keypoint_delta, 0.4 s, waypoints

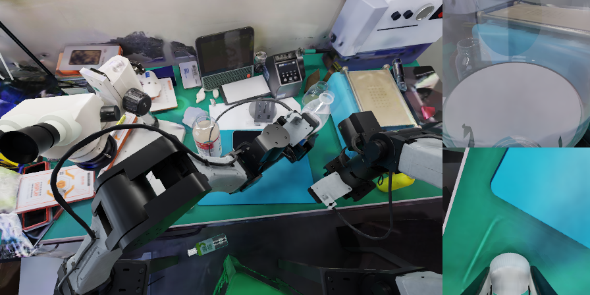R 300 574 149, 1 100 -2, -54 2 84, 28. L 223 509 289, 78 20 59, 61 0 -80, 64. Camera 596, -1 91 42, 100 1 0

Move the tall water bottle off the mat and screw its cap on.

R528415507488500511508498499 L508465501494508503510506488
